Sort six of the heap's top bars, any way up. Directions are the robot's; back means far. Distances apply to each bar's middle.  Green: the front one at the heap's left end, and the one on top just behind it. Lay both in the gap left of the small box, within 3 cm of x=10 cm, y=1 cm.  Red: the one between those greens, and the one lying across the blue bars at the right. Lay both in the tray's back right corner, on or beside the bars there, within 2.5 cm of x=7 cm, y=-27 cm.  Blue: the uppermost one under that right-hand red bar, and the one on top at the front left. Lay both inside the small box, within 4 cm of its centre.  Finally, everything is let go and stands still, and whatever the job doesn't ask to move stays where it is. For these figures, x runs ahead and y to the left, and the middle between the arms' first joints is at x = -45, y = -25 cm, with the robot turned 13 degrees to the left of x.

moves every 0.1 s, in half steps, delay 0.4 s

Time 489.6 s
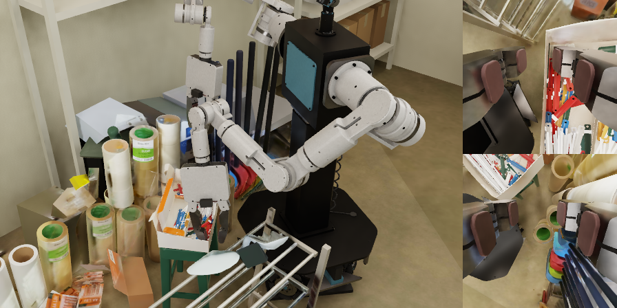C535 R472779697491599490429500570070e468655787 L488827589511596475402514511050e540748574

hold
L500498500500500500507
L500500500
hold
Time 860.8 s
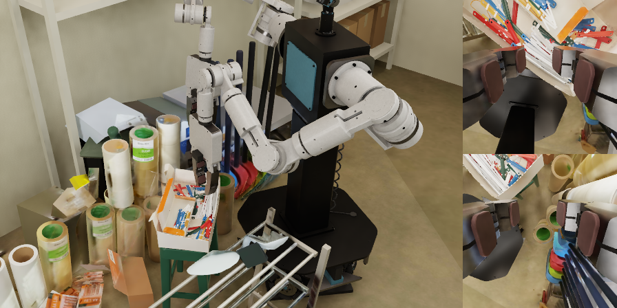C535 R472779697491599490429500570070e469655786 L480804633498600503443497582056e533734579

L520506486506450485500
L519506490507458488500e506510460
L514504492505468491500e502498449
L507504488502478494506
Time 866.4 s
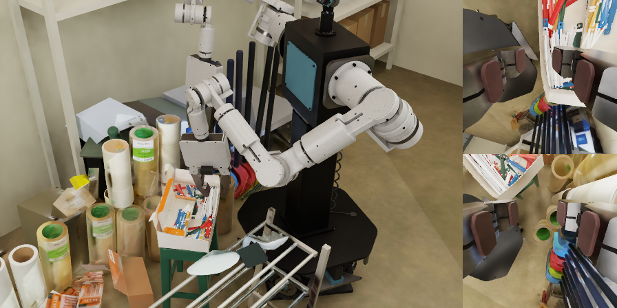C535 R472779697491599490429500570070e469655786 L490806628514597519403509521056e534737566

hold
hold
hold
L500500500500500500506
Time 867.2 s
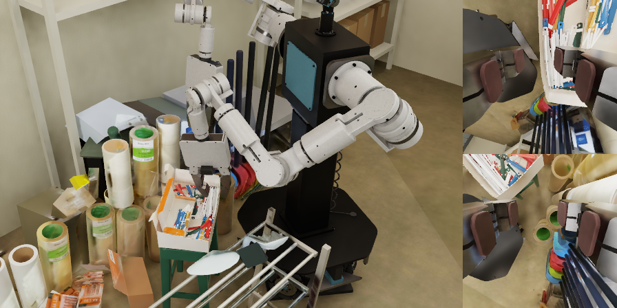C535 R472779697491599490429500570071e469655786 L490806628514597519403509521057e534737566

hold
hold
L500500500500500500506
hold
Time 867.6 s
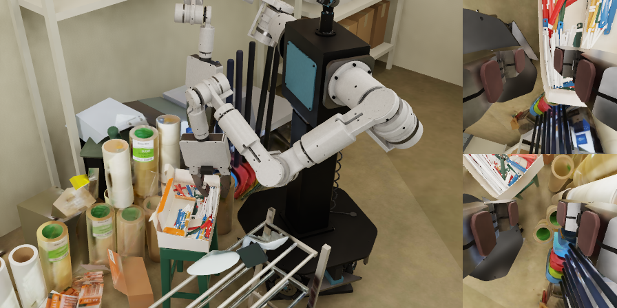C535 R472779697491599490429500570070e469655786 L490806628514597519403509521055e534737566

hold
L500500500500500500508
hold
hold
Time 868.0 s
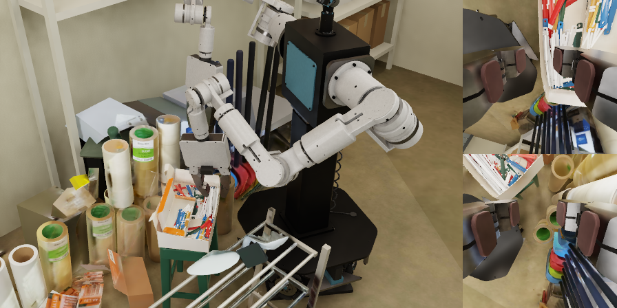C535 R472779697491599490429500570070e469655786 L490806628514597519403509521052e534737566

hold
L500500500500500500506
L514522490512496496500
L529546479527494491500
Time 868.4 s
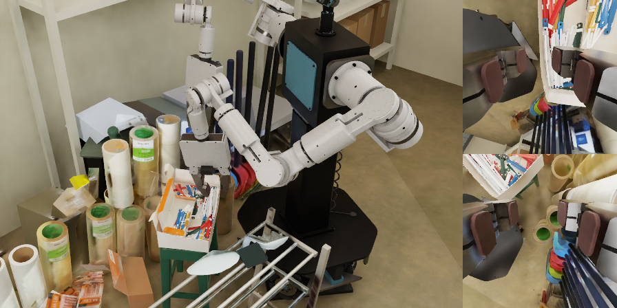C535 R472779697491599490429500570071e469655786 L490806628514597519403509521052e535738566

L527570480520496492507e544550433
L517582487508496495500e534536455
L514568492
L508552496
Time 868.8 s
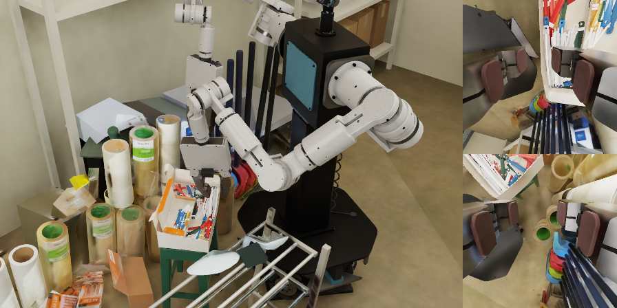C535 R472779697491599490429500570070e469655786 L491809627515596526403510521054e537741563

L503526499500500500506
L503506499
hold
L500500500500500500506
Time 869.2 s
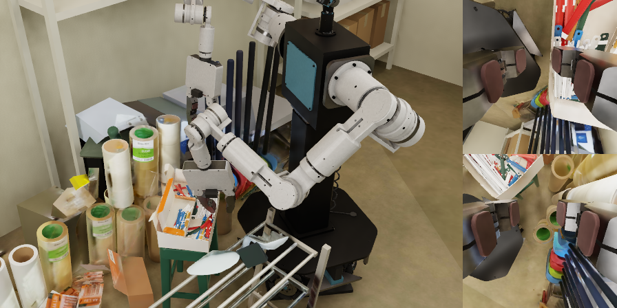C535 R472779697491599490429500570070e469655786 L495823625518593533403512519056e544749554

hold
hold
hold
L500500500500500500508
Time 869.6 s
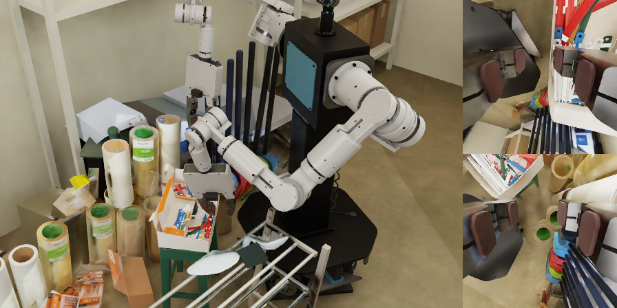C535 R472779697491599490429500570071e469655786 L495825625518593533403512519058e544750554

hold
hold
hold
L500500500500500500507
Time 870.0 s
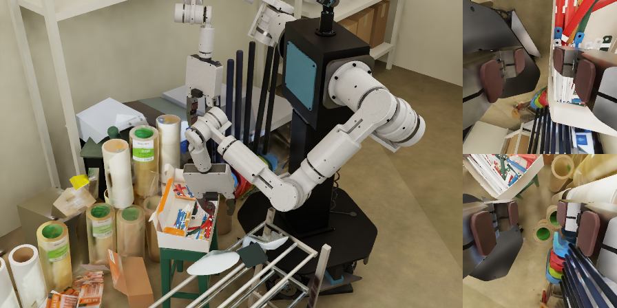C535 R472779697491599490429500570070e469655786 L495825625518593533403512519058e544750554

hold
hold
L500500500500500500507
hold
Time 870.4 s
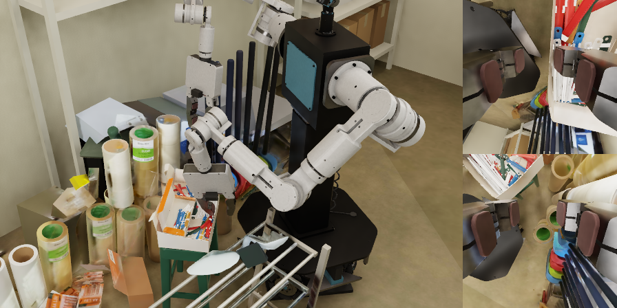C535 R472779697491599490429500570070e469655786 L495825625518593533402512519057e544750554

hold
hold
L500500500500500500507
hold
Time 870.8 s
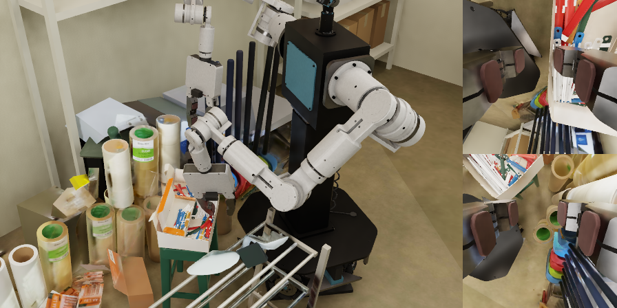C535 R472779697491599490429500570071e469655786 L495825625518593533402512519056e544750554

hold
L500500500500500500506
hold
hold
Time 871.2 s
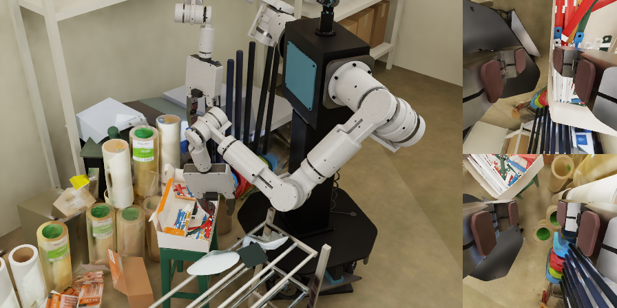C535 R472779697491599490429500570070e469655786 L495825625518593533402512519053e544750554

hold
L500500500500500500508
hold
hold
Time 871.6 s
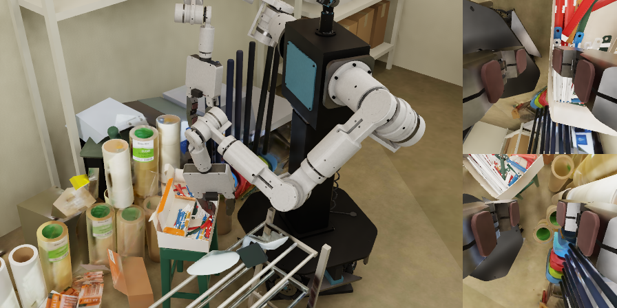C535 R472779697491599490429500570070e469655786 L495825625517593533402512519052e544750554

L500500500500500500506
L500500500500500500505
hold
hold
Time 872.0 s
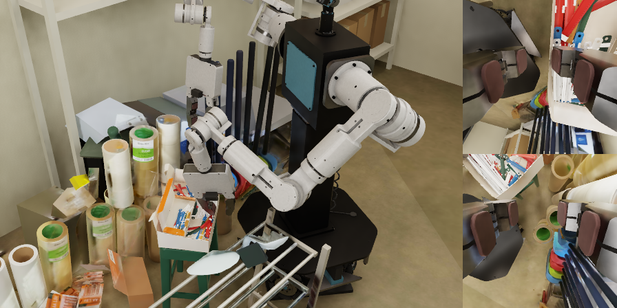C535 R472779697491599490429500570071e469655786 L495825625517593533402512519052e544750554

L500500500500500500508
hold
hold
L500500500500500500506
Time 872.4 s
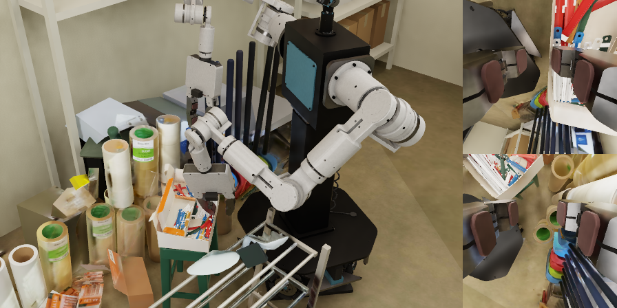C535 R472779697491599490429500570070e469655786 L495825625517593533402512519055e544750554

hold
hold
hold
L500500500500500500508
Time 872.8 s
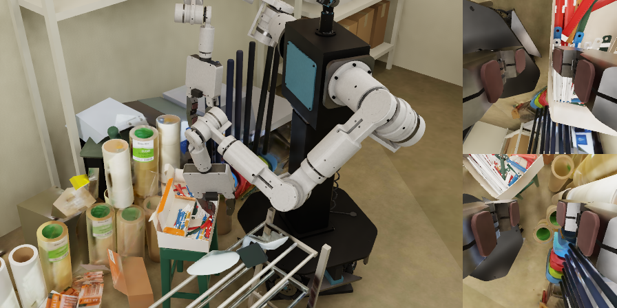C535 R472779697491599490429500570070e469655786 L495825625517593533402512519057e544750554

hold
hold
L500500500500500500506
hold
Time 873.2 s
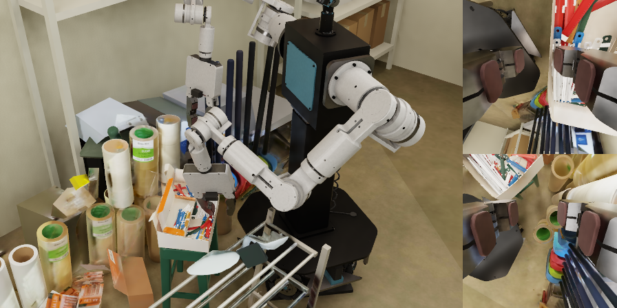C535 R472779697491599490429500570071e469655786 L495825625517593533402512519059e544750554

hold
hold
L500500500500500500507
hold
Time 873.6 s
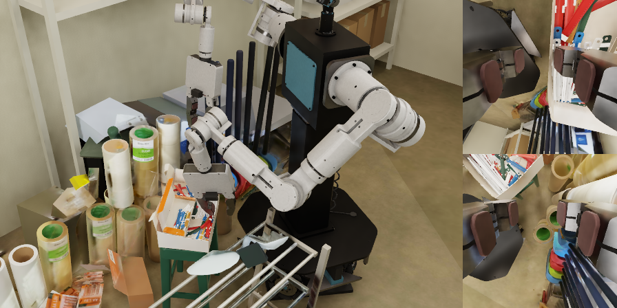C535 R472779697491599490429500570070e469655786 L495825625517593533402512519057e544750554

hold
L500500500500500500505
L500500500500500500505
hold
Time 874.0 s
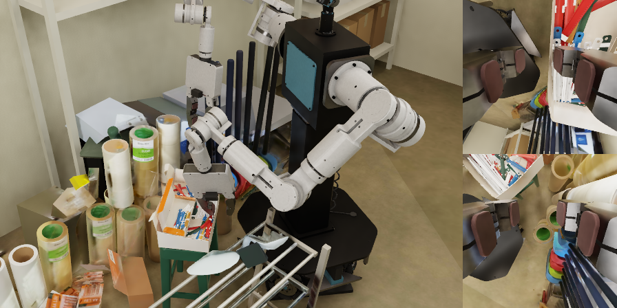C535 R472779697491599490429500570070e469655786 L495825625517593533402512519054e544750554

hold
L500500500500500500508
hold
hold
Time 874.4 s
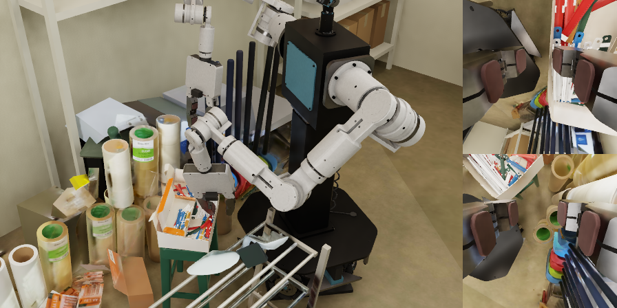C535 R472779697491599490429500570071e469655786 L495825625517593533402512519052e544750554

L500500500500500500505
L500500500500500500506
hold
hold
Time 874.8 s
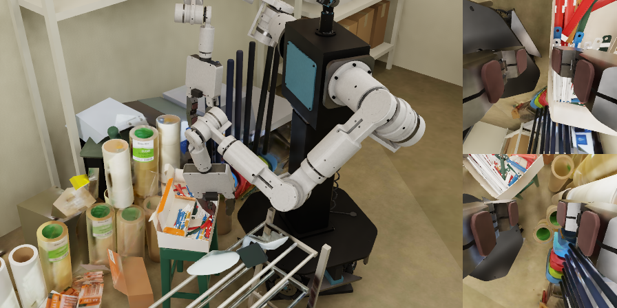C535 R472779697491599490429500570070e469655786 L495825625517593533402512519052e544750554

L500500500500500500508
hold
hold
hold
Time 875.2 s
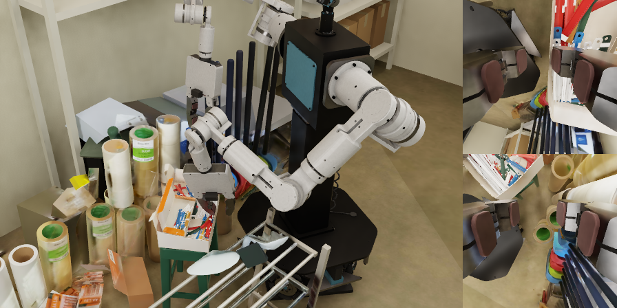C535 R472779697491599490429500570070e469655786 L495825625517593533402512519055e544750554

L500500500500500500505
hold
hold
L500500500500500500508
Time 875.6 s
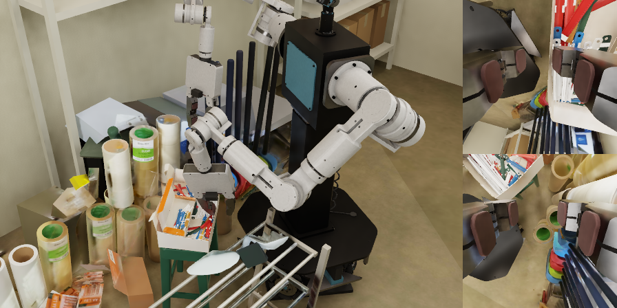C535 R472779697491599490429500570071e469655786 L494825625517593533402512519056e544750554

hold
hold
hold
L500500500500500500506
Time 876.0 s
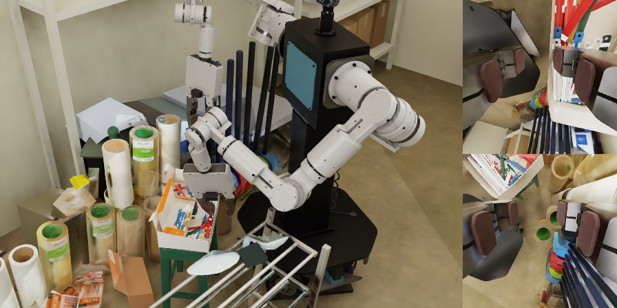C535 R472779697491599490429500570070e469655786 L494825625517593533402512519058e544750554

hold
hold
L503502499500500500508
L502504501
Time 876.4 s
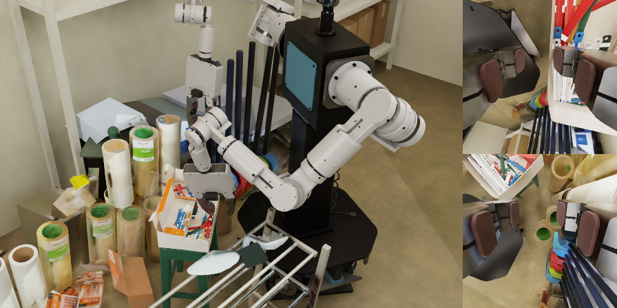C535 R472779697491599490429500570070e469655786 L494825625517593533402512519057e544750554

L502506501
L502506501
L500502500500500500506e496492488
L501502498e497490486
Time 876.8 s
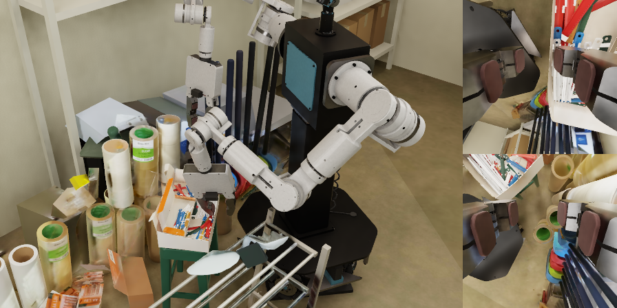C535 R472779697491599490429500570071e469655786 L495825625517593533402512519055e545750554

L499506496
L500504500498500499506
L500502500
L500502500
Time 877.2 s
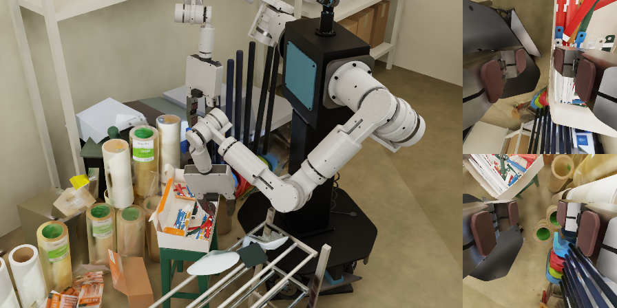C535 R472779697491599490429500570070e469655786 L495826625517593533402511519054e545750553

L500504500
L500504500
L500504500
L500504500
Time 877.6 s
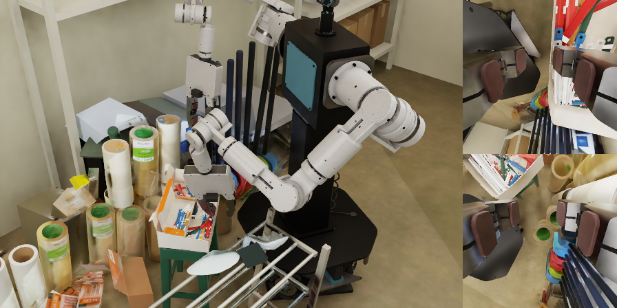C535 R472779697491599490429500570070e469655786 L495827625517593533403512519055e545750553

L501504498
L501504498
L502504501
L502504501
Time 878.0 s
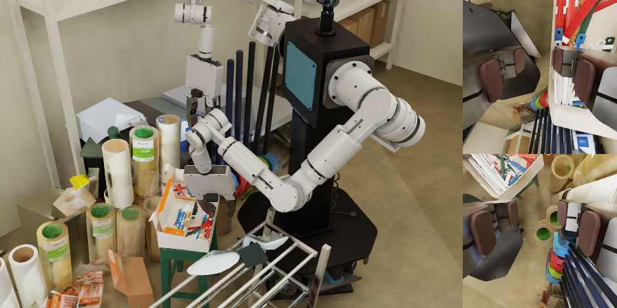C535 R472779697491599490429500570071e469655786 L495827625518593532403512519056e545750553

L500500500
hold
hold
L500498500
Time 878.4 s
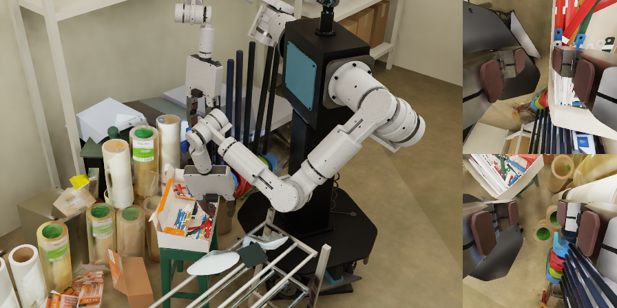C535 R472779697491599490429500570071e469655786 L495827625517593532403511520055e545750553

L500496500
L501496498
L503496499
L500496500
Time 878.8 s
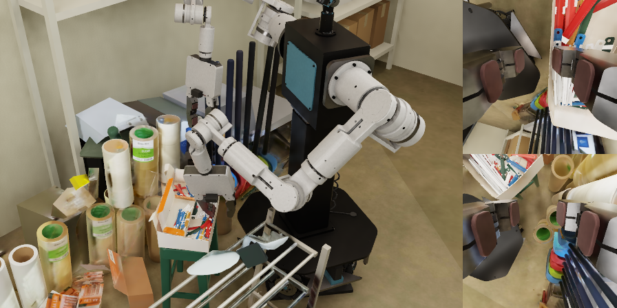C535 R472779697491599490429500570070e469655786 L495827625517593532403511519055e545750553

hold
hold
L496500501
L494500500
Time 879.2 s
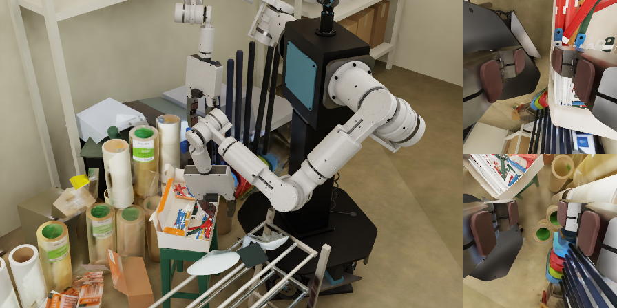C535 R472779697491599490429500570071e469655786 L495827625517593532403512519056e545750553

L493500502
L493500502
L494498500
L494498500
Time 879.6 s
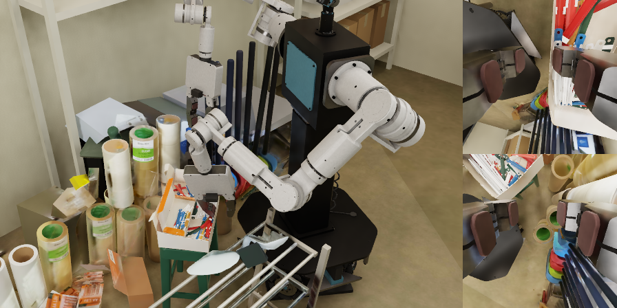C535 R472779697491599490429500570070e469655786 L495827625518593532403512519055e544749553

L494500500
L496500501
L496500501
L495500502e495490492
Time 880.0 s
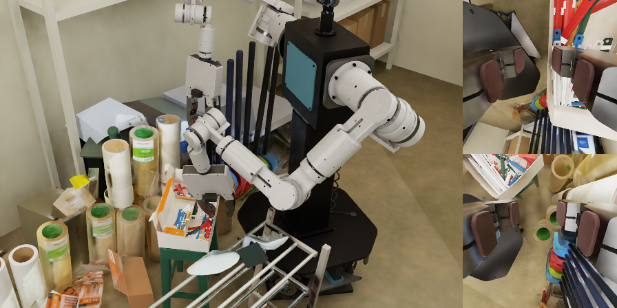C535 R472779697491599490429500570070e469655786 L494827625518593532403512520056e543748553

L495498502e495488492
L494498498
L494500498
L496502501
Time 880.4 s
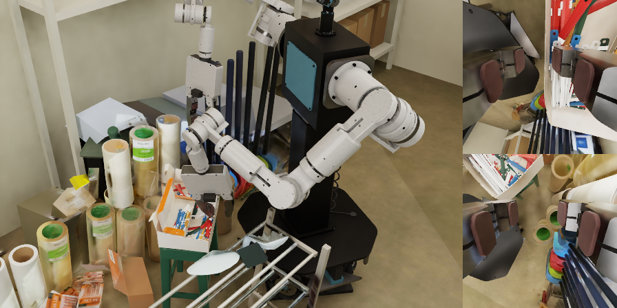C535 R472779697491599490429500570071e469655786 L493827625518593532403512519056e543748554

L496504501
L496502501
hold
hold
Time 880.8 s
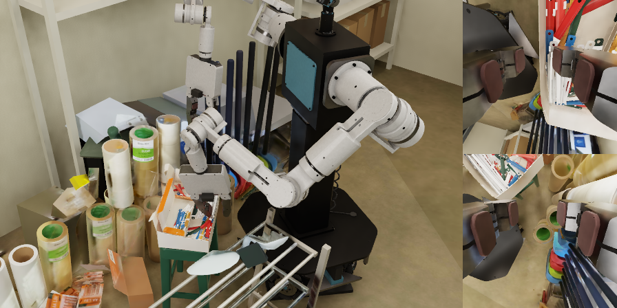C535 R472779697491599490429500570070e469655786 L491827625518593532403512519056e542746553

hold
hold
hold
hold
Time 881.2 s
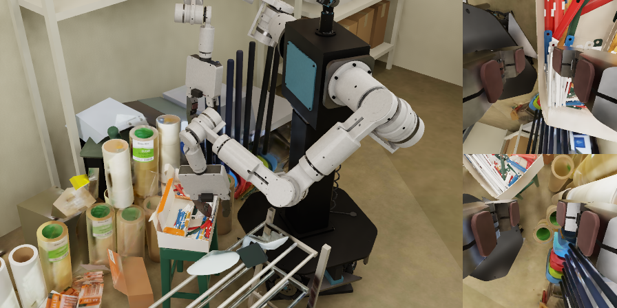C535 R472779697491599490429500570070e469655786 L491827625518593532403512519056e541746553

hold
hold
hold
hold
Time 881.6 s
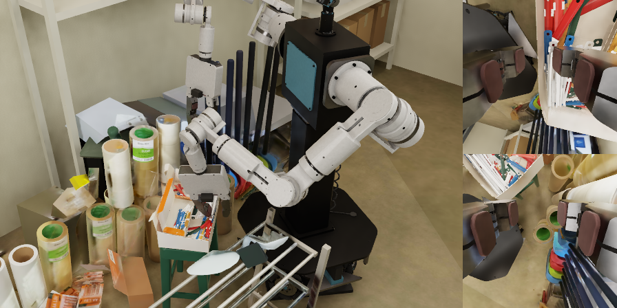C535 R472779697491599490429500570071e469655786 L491827625518593532403512519056e541746553

hold
hold
hold
hold
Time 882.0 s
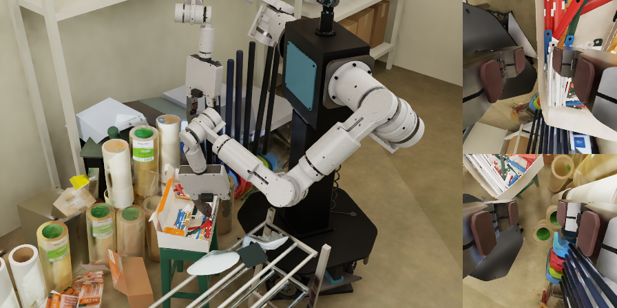C535 R472779697491599490429500570070e469655786 L491827625518593532403512519056e541746553

hold
hold
hold
hold
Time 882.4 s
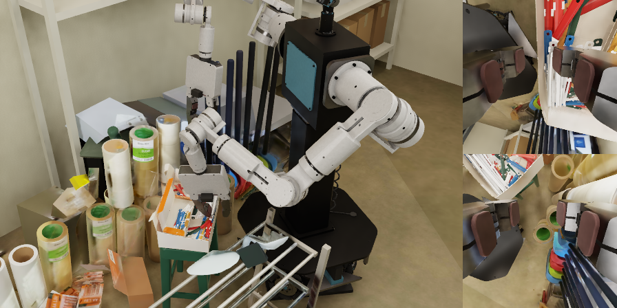C535 R472779697491599490429500570070e469655786 L491827625518593532403512519056e541746553

hold
hold
hold
hold
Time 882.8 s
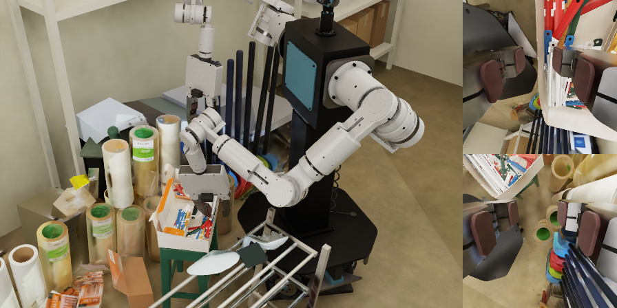C535 R472779697491599490429500570071e469655786 L491827625518593532403512519056e541746553

hold
hold
hold
hold
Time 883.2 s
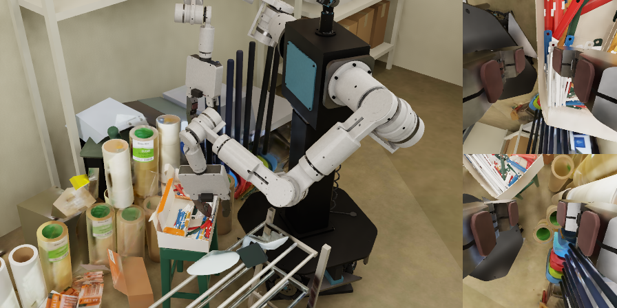C535 R472779697491599490429500570070e469655786 L491827625518593532403512519056e541746553

hold
hold
hold
hold
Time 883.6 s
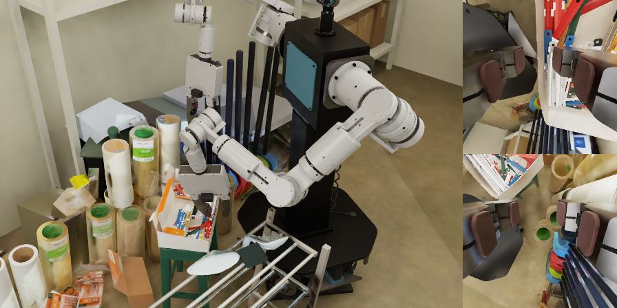C535 R472779697491599490429500570070e469655786 L491827625518593532403512519056e541746553

hold
hold
hold
hold
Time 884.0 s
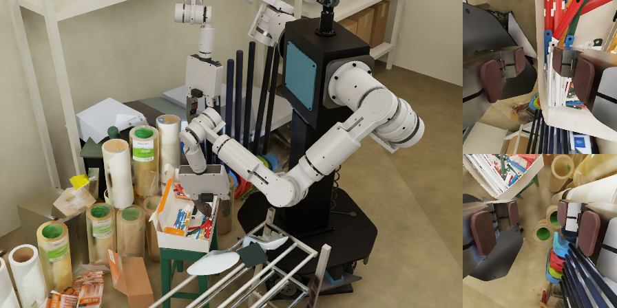C535 R472779697491599490429500570071e469655786 L491827625518593532403512519056e541746553

hold
hold
hold
hold
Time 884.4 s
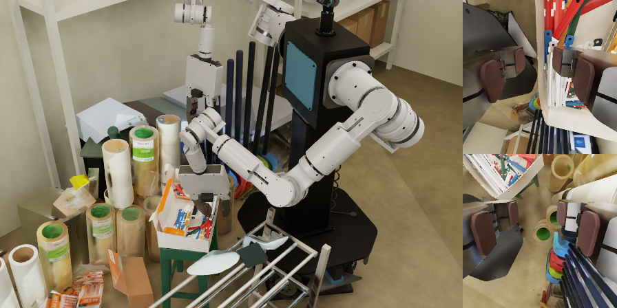C535 R472779697491599490429500570070e469655786 L491827625518593532403512519056e541746553

hold
hold
hold
hold
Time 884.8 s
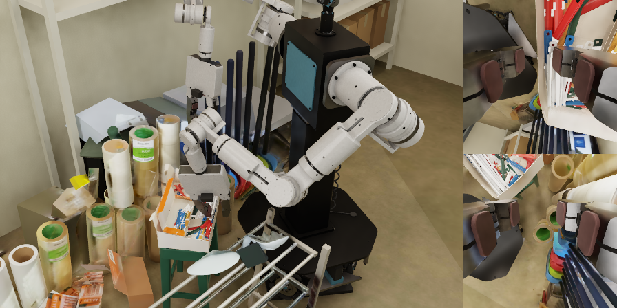C535 R472779697491599490429500570070e469655786 L491827625518593532403512519056e541746553

hold
hold
hold
hold
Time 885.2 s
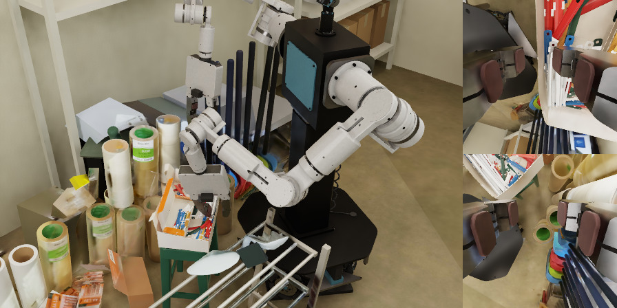C535 R472779697491599490429500570071e469655786 L491827625518593532403512519056e541746553

hold
hold
hold
hold
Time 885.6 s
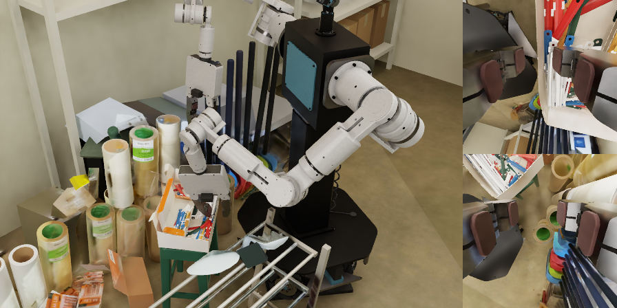C535 R472779697491599490429500570070e469655786 L491827625518593532403512519056e541746553

hold
hold
hold
hold
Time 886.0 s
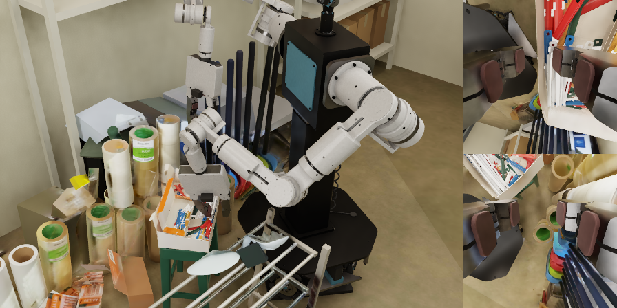C535 R472779697491599490429500570070e469655786 L491827625518593532403512519056e541746553

hold
hold
hold
hold
